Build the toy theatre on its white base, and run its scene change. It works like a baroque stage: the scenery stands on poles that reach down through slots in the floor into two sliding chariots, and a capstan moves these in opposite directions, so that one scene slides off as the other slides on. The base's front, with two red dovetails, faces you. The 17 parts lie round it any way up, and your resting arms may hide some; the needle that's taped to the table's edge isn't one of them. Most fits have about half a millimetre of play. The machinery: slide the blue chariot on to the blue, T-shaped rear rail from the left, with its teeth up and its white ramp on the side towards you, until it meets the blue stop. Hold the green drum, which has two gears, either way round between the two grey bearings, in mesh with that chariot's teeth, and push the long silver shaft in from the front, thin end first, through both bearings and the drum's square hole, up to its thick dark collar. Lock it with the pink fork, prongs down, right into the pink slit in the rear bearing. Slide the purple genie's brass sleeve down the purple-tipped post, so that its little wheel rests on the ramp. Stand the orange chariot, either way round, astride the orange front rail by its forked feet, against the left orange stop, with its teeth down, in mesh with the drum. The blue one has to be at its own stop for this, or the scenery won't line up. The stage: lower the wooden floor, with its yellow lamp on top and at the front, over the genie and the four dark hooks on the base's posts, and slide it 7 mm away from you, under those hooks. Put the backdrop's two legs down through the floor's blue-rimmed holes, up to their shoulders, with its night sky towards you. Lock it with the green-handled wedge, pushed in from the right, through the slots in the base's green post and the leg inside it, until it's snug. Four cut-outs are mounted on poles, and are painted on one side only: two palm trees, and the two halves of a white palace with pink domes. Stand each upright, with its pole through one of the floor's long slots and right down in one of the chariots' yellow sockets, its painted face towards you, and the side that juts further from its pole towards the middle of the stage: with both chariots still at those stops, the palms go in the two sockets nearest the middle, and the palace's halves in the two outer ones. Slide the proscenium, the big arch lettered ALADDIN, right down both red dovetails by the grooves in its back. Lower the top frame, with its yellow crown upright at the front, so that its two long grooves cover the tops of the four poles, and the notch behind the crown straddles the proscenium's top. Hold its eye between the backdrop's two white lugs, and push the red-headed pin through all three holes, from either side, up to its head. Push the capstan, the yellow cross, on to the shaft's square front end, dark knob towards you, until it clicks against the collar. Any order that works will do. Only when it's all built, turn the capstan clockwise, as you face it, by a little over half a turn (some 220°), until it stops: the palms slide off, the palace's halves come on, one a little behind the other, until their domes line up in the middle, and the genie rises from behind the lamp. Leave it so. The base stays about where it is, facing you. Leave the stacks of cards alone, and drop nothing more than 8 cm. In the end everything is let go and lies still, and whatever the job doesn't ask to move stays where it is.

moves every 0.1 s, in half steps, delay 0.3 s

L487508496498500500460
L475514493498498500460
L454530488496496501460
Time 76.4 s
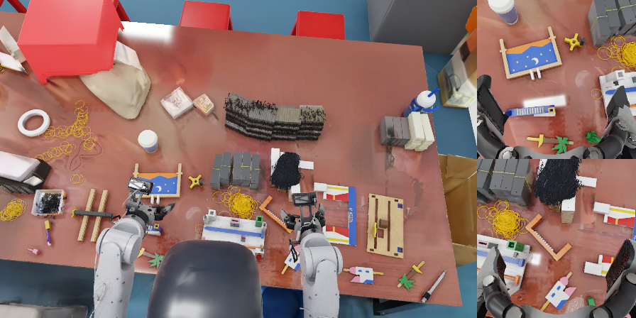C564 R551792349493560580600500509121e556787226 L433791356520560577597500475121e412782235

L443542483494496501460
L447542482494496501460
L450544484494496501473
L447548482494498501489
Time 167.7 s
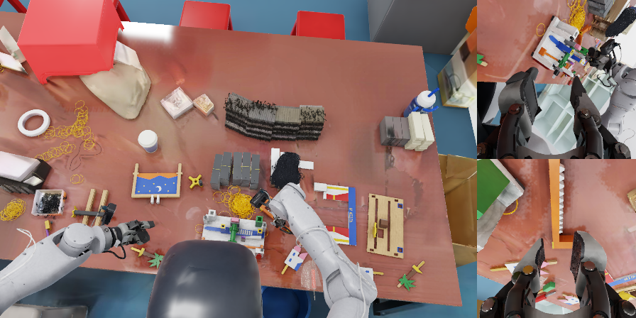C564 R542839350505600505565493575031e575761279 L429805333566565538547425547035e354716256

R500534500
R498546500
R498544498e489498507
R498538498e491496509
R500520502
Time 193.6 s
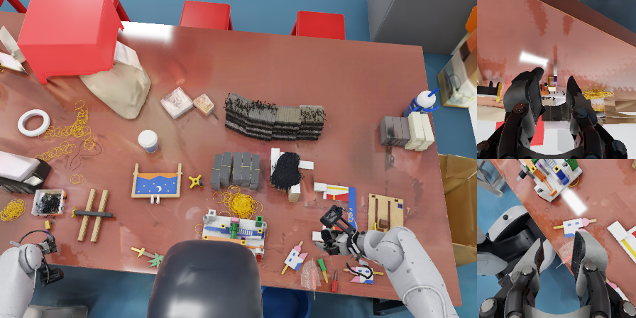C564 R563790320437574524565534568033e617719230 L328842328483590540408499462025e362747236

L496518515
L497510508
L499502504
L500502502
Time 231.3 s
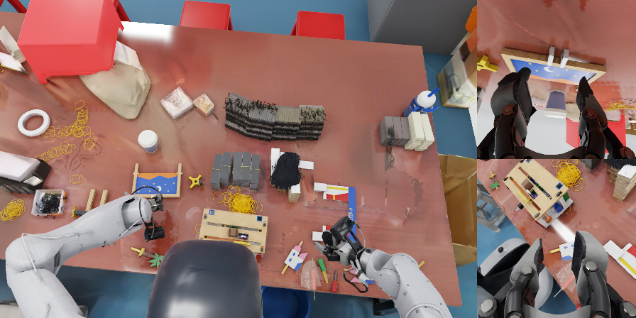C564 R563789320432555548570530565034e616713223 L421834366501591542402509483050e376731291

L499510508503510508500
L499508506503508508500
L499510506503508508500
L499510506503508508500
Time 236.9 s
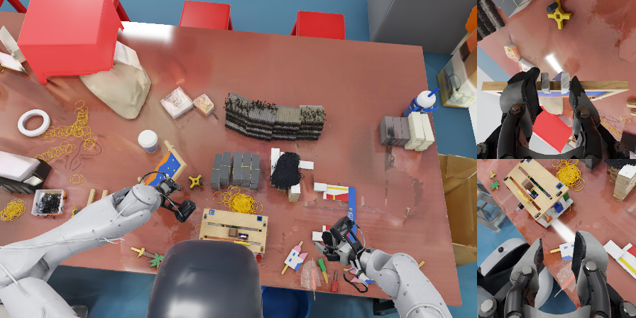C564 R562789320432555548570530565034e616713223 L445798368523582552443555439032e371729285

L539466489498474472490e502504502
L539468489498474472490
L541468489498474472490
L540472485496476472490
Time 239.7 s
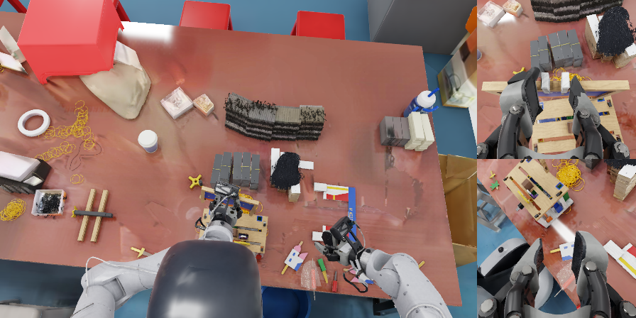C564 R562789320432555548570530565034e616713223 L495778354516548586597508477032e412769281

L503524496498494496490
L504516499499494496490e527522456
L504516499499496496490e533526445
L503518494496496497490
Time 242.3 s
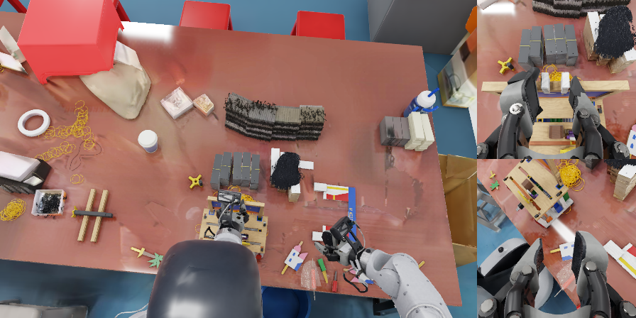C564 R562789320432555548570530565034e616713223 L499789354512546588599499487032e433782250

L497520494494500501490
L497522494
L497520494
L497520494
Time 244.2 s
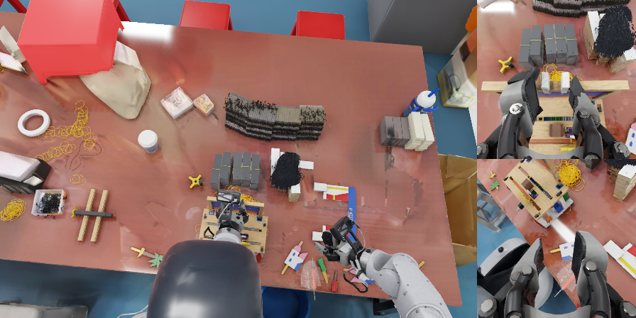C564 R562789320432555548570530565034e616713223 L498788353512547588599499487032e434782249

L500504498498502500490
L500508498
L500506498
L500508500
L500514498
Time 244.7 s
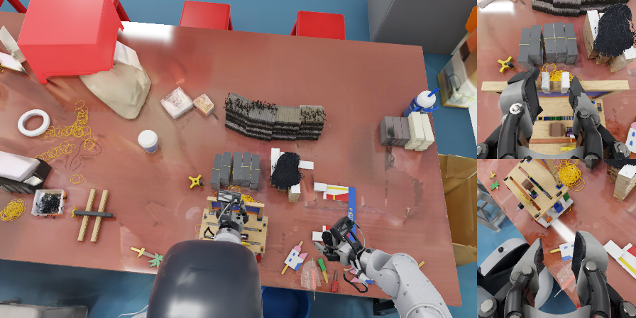C564 R562789320432555548570530565034e616713223 L498789353513547587599499486032e434782249

L498518498e507500489
L498522498e508500487
L498522496
L497520494494498501490
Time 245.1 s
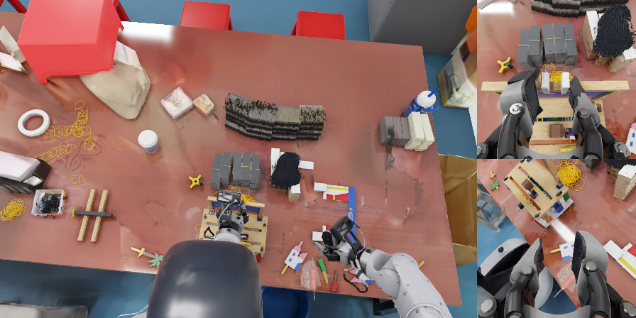C564 R562789320432555548570530565034e616713223 L499789353513546588599499486032e434782249

L497520494494498501490
L497522494494500501490
L497520494494500503490
L497520494494500503490
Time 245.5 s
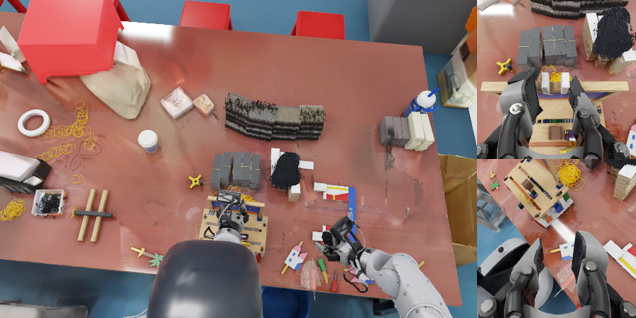C564 R562789320432555548570530565034e616713223 L499789354513545588599499486032e435782247

L497520494494500501490
L497520494
L497520494
L497520494
L497520494
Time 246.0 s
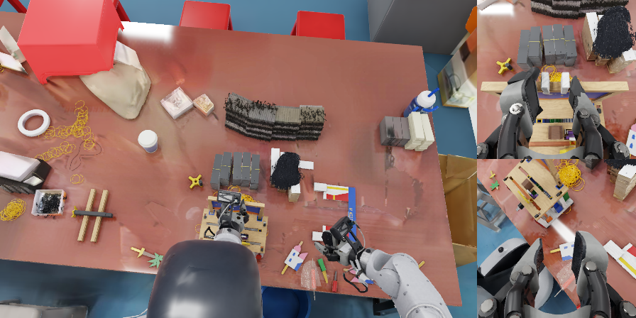C564 R562789320432555548570530565034e616713223 L499789354513546588599499486032e435782247

L497520494
L497520494
L496514497
L496506497498498500490
L496498497
L498494496502498498490
L500490498
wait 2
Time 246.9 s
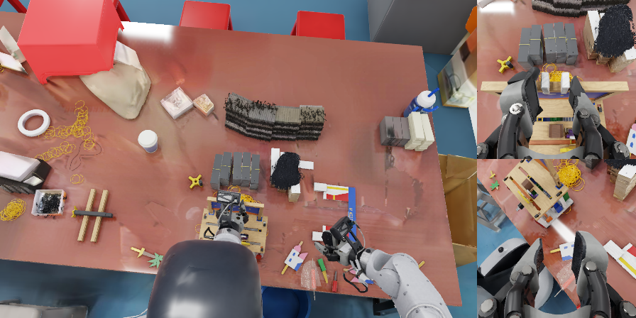C564 R562789320432555548570530565034e616713223 L498789353512546588599499487032e435782247

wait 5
L500504500
L500506500
L500508500
L500508500
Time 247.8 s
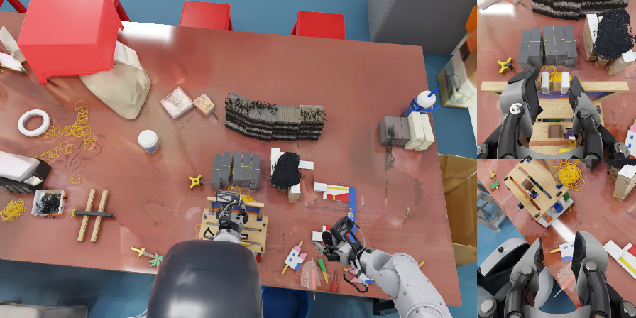C564 R562789320432555548570530565034e616713223 L498788353513545588599498487032e435782247

L500510502
L500512502
L500516500
L500520500
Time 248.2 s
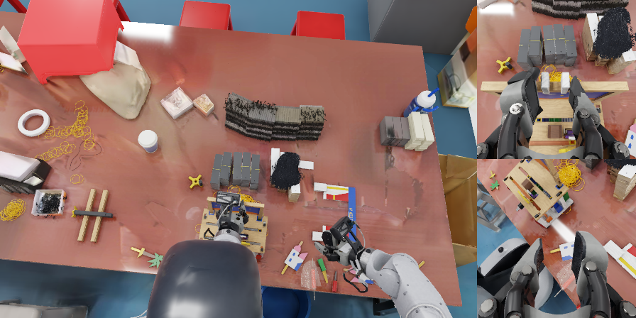C564 R562789320432555548570530565034e616713223 L498789353513545588599497487032e434782247

L498516500
L498506500
hold
hold
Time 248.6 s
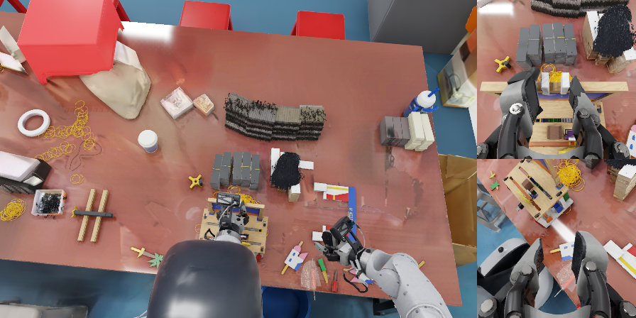C564 R562789320432555548570530565034e616713223 L499791353513545588599497487032e434782246

hold
L498514502
L498522502
L500522500
L500518500502500500490
L500516500
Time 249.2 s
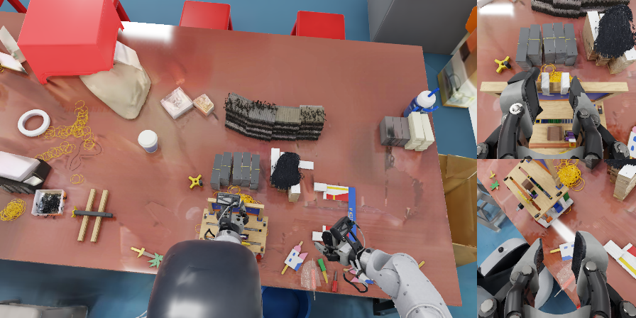C564 R562789320432555548570530565034e616713223 L499793354513545589599497487032e434782246

L500518498
L500516500
L498512500e506500487
L498512500e506500487
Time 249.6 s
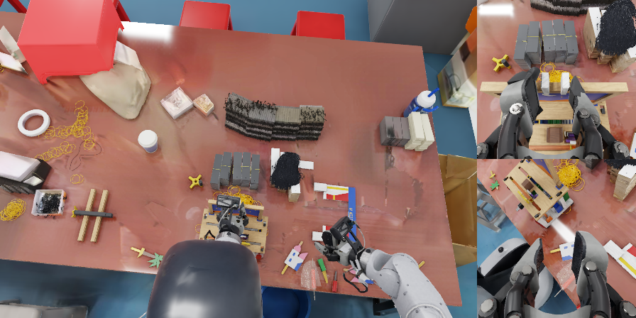C564 R562789320432555548570530565034e616713223 L499796353513544589599497487032e433782245

L500512500
L500510500
L500504500
hold
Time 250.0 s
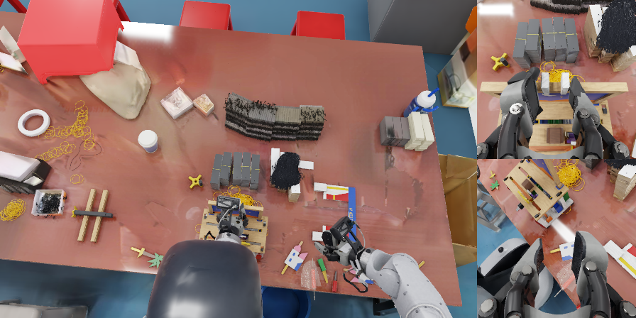C564 R562789320432555548570530565034e616713223 L498798353513544589599497487032e434782243

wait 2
R504508498495502495500 L500502500502500500514
R508514497491504491500 L500502500502500500512
R512528497486508486500 L500492500500500500510
R518542496481512478500 L500484500
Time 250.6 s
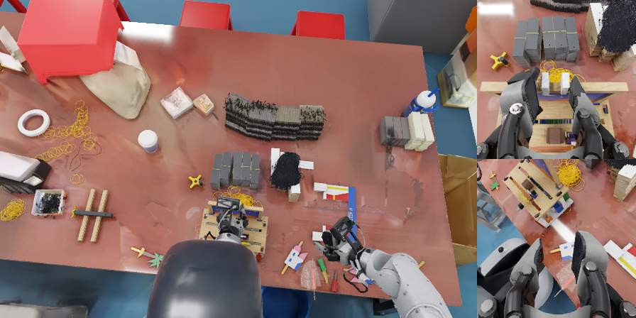C564 R563789320433556548571530564034e616713223 L499799353513544589599497487032e434782243

R515554494479514474500 L500462502
R513558492477512475500 L502448502
R511564491477512477500 L488440498502506498500
R511568495477512477500 L471440494499508496500
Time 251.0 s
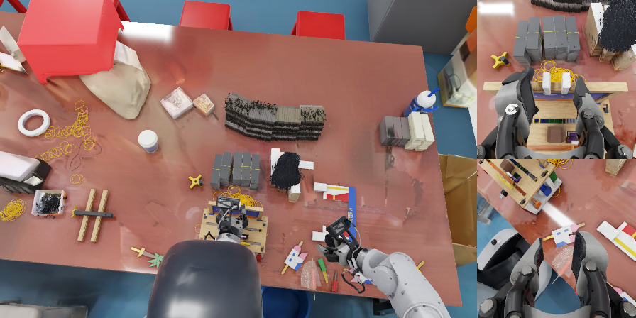C564 R567797319445570545579527555034e616714224 L498798353512544589599498487043e434782243

R509564493479510478500 L444456491499510494500
R508556497481510480500 L435470484497514492500
R508550497484510484500 L429482483497512494500
R506552497484508486500 L430482485497512492500
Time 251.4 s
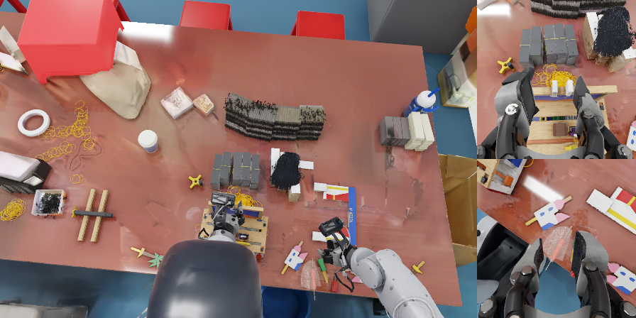C564 R571811318463585537588520543034e617719228 L495788352517545588598496483043e430783243

R509556495484508484500 L429488483497512492500
R509558495484508482500 L423488483497512494500
R503536496491504489500 L450494488498508496500
R502536498491504491500 L448494490499506496500
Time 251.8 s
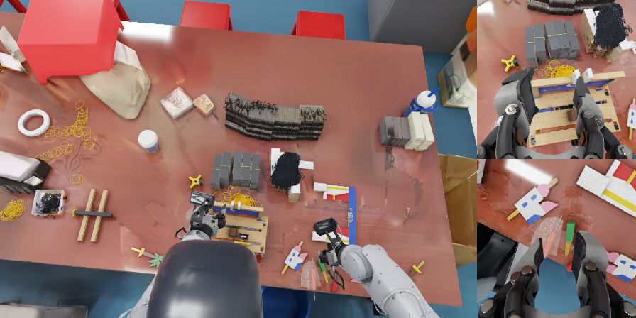C564 R573821317477593528593512534034e616725234 L482784349529546584596489473043e417783239

R512546497488508487500 L441496483497512494500
R507556495484508486500 L423498483497514494500
R501536496491504491500 L448496490500508498500
R498524500495502495500 L446500491498506498500
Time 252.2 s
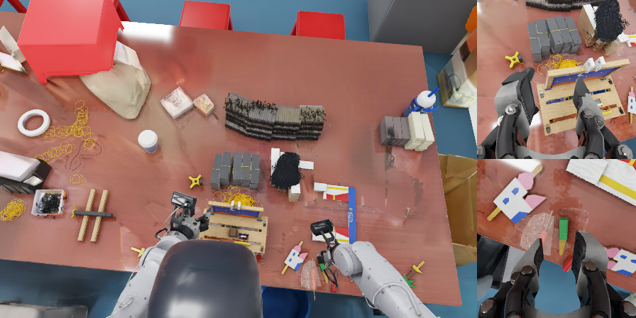C564 R576830316488597521595506529034e615731239 L471783345538546580593485465043e406780234

R504522499495504495500 L443500483495512495500e465478466
R504526498493504495500 L421504484495512495500e459472461
R502516498 L448502490498506496500
R500506498e496512499 L446508491498506498500
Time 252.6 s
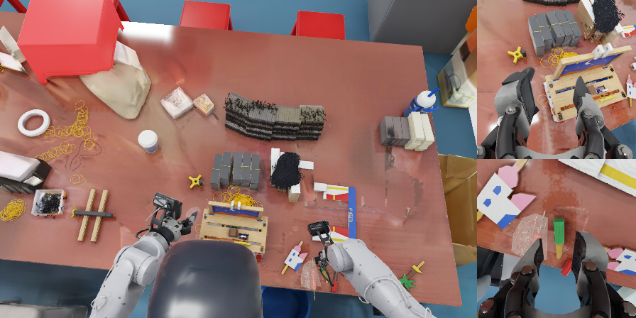C564 R577837316495599515597501526034e613736244 L461783343546546576589480458043e397777228

Re497510494 L443510483497514494500
L422516486495512495500
L446512491498506496500
L455512494498504498500
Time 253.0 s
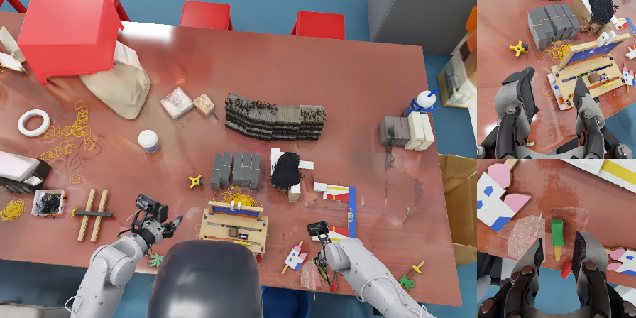C564 R577839315497599513597500525034e612739245 L452783340553546571585476452043e392773223

L460510489498508496500
L455512492496506499500
L463512493498506498500
L473510493
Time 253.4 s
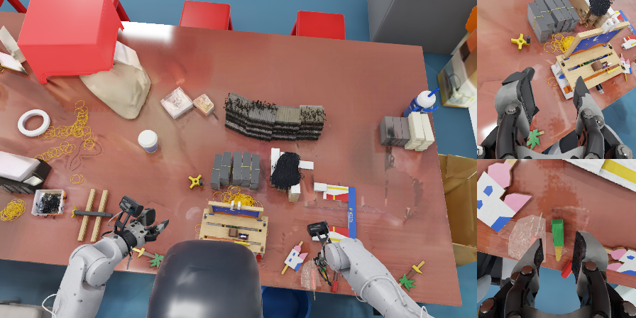C564 R577839315497599513597500524034e611739245 L440786337561545566579472446043e386768219

L479508495498502498500
L485504496
L484506498498504500500
L487506496
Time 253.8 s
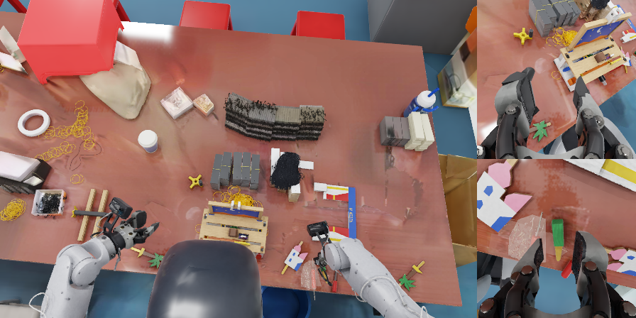C564 R577839315497599513597500524034e611739245 L433788335564545563577470443043e383765218

L486506498500502500500
L487504496500502498500
L488504498
L494502499
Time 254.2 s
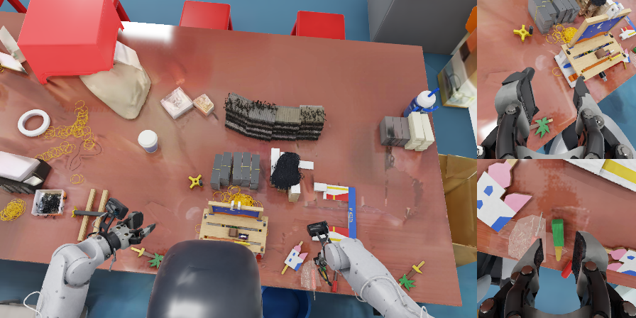C564 R577839315497599513597500524034e611739245 L430789335565545561575469442043e381764218

hold
hold
hold
R501500504490498497494
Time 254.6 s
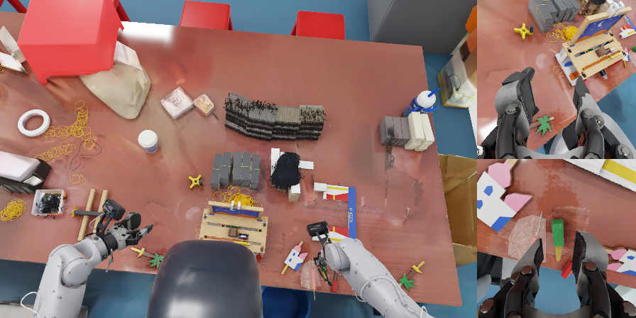C564 R577839315497599513597500524034e611739245 L429789334566545561575468442043e381764217

R499500506479498493494
R494496515477498493495
R492498515475496493500
R494500515475496493500
R494500515477496495500
R495500511488498498500
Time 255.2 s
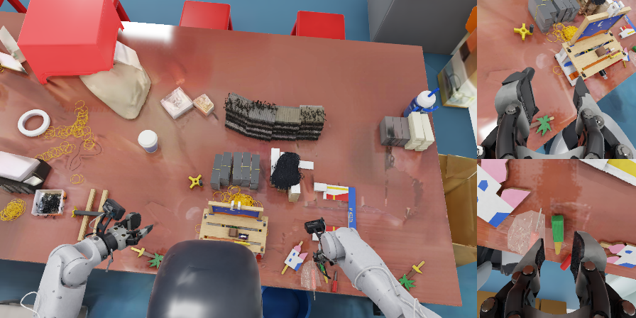C564 R577839315501600497596500526031e608743252 L429789334566545561575469442043e381764217

R497500508
hold
hold
hold
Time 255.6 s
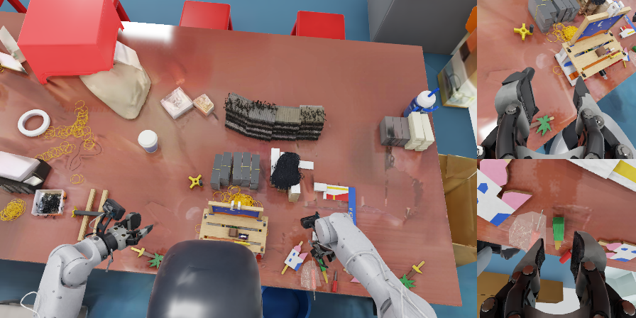C564 R576839317504599485596500528031e603746260 L429789334566545561575469442043e381764217

hold
R503522496
R503542494
R500548488
R499542490
R499532494
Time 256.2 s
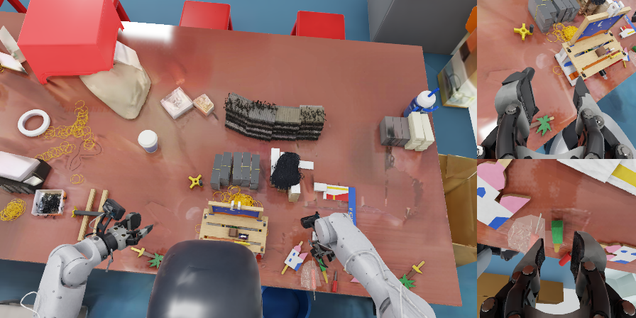C564 R577842317505599485596500528031e603747260 L429789334566545561575469442043e381764217

R501524494
R499514496e501494504
R500508498e503490506
R502500502502500500469
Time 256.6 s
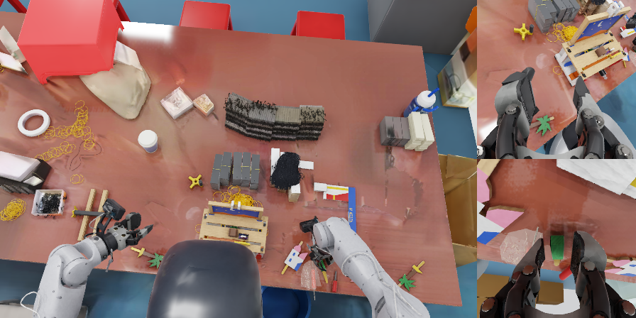C564 R577849316505599485596500528031e601749261 L429789334566545561575469442043e381764217

R502500502502500500469
R502500498500500500480
R502500498500500500484
R502500498500500500484
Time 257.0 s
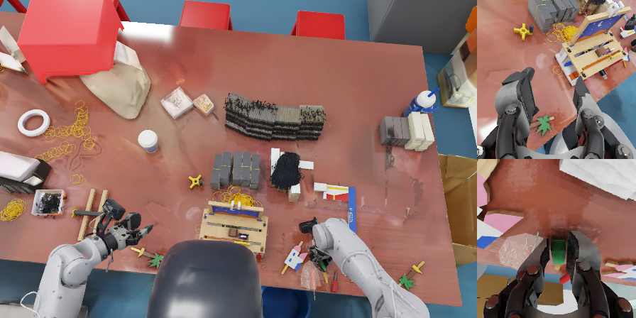C564 R577851315504599485596500528018e601749261 L429789334566545561575469442043e381764217

R502500500500500500484
R500488500
R500476500
R502458500
R502444502
R502462504
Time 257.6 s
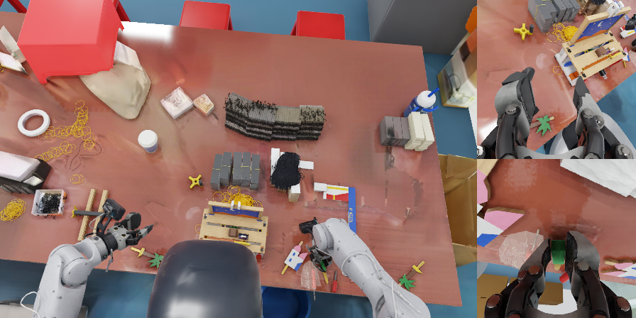C564 R577849315505599485596500529016e602748261 L429789334566545561575469442043e381764217

R502486504
hold
hold
hold
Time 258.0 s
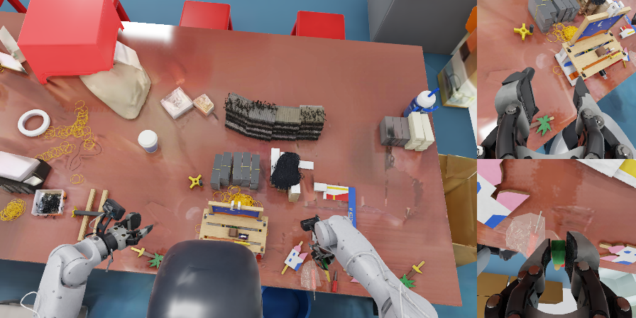C564 R577842315505599485596500529016e604745260 L429789334566545561575469442043e381764217

R496498502502504504490
R493496507505508507490
R492492513512514515490
R488490516515520520490
R490490515517524522490
R488490518517526522490
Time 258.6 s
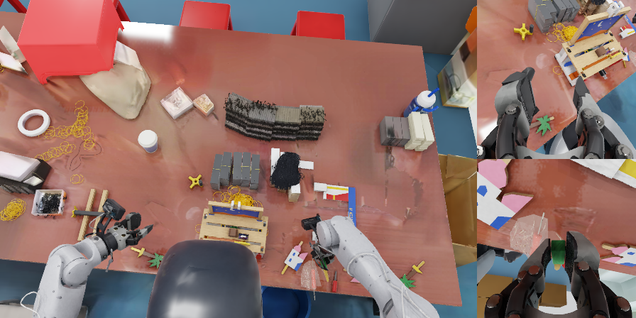C564 R575841316500599488597503525016e605745258 L429789334566545561575469442043e381764217

R488490516517526522490
R486492516517526522490
R488494516517526522490
R488494516517524522490
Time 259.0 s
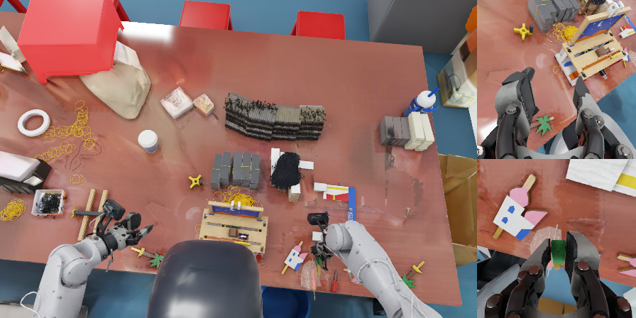C564 R572839321482598502598518509016e608743252 L429789334566545561575469442043e381764217

R488494514517524524490
R486496514517524524490
R488498514515524522490
R484496514515524524490
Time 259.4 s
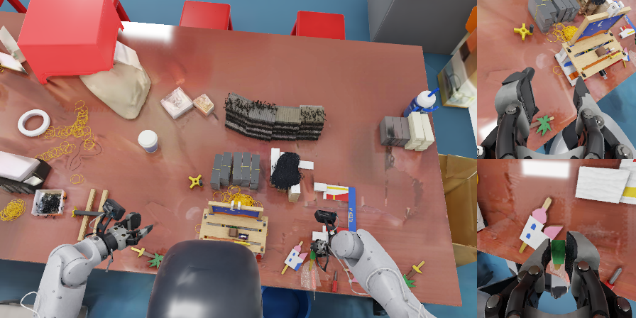C564 R568837325468593520594534495016e610742246 L429789334566545561575469442043e381764217

R484496516517524524490
R486498514517526522490
R484500514517526524490
R483500512517524524490
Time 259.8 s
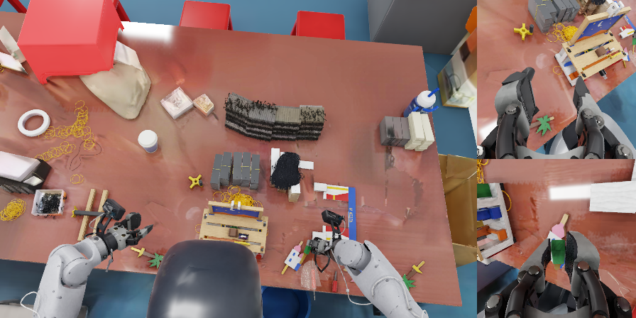C564 R565835330457582538584551484016e611741241 L429789334566545561575469442043e381764217

R486502514515524524490
R482500514515524524490
R480502517517524524490
R480502515517524524490
